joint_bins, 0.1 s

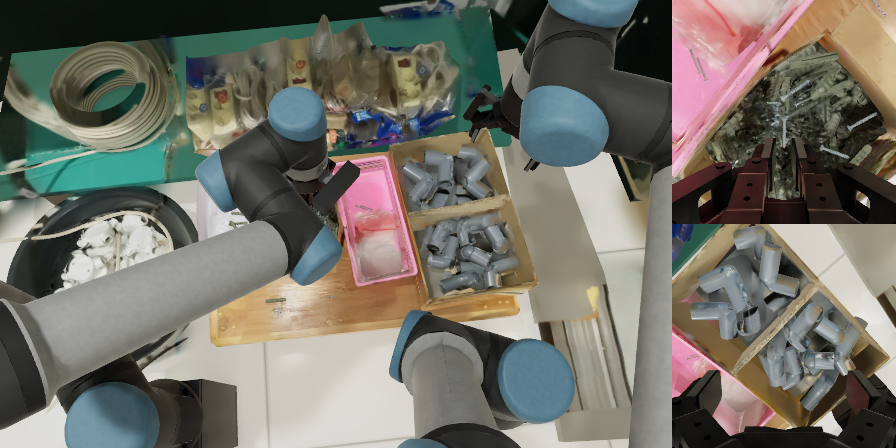R joints -203 -116 115 -89 -90 17, 335 -309 306, -1 0 -100, -65 -76 1, 85. L joints -237 -85 119 -124 -90 78, 362 -2 127, 0 0 -100, -71 70 0, 13. Camera -9 -24 933, 37 -2 -93, -10 -99 -1

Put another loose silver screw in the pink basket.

128 128 128 128 128 128 255 128 129 129 125 128 128 40
